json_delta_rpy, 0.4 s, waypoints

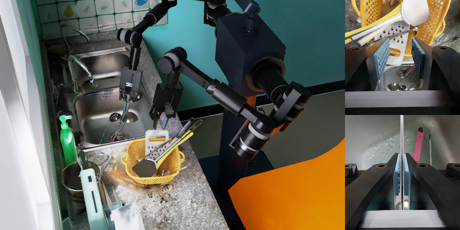R 538 -121 48, 28 30 -91, 88 -45 12, 4. L 455 216 231, 20 -9 -98, 98 10 19, 30. Camera 767 1508 1439, -20 -73 -66, -96 27 0

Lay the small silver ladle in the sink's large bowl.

{"right": {"position": {"x": 18.3, "y": 8.9, "z": -126.1}, "rotation": {"roll": 0.4, "pitch": 2.2, "yaw": -8.6}, "grip": 0.00}, "left": {"grip": 0.37}}
